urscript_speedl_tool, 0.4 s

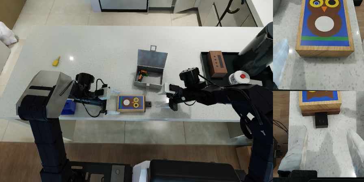R 98 638 260, -81 58 5, 7 1 100, 51. L -87 656 257, 90 44 -1, -1 1 -100, 94. Camera 691, 0 90 43, 100 0 0

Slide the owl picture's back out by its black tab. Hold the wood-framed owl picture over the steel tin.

speedl(in_tool([-0.013, -0.010, 0.028, 0.04, 0.02, -0.05]), a=5) # right
rq_move(125) # right
speedl(in_tool([0.004, 0.003, -0.002, 0.00, 0.01, 0.00]), a=5) # left
rq_move(9) # left
